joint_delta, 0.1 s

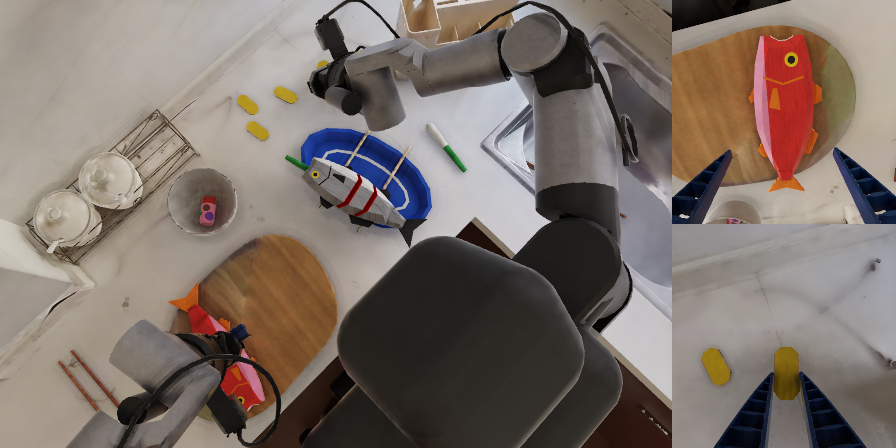R joints -72 -67 91 -90 -40 45 0, 527 -331 226, 57 -16 -81, -29 -96 -1, 25. L joints -88 78 -90 -135 -97 -68 23, 264 201 298, 0 0 -100, 19 98 0, 99. Camera 141 30 1240, 15 -15 -98, -70 -71 0

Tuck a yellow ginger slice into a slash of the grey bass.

R487495500495534465545493 L500500500500500500500499
